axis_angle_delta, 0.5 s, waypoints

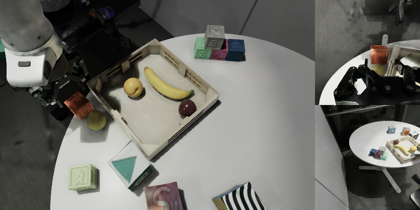R 407 -216 95, -1 -2 -100, 0 100 -2, 70. Camera 764 -264 571, -30 34 -89, 75 66 0

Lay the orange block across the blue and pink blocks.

position: -0.6 0.2 -6.1; rotation: 0.87 -0.49 -0.03 0.7; gripper: 7.1
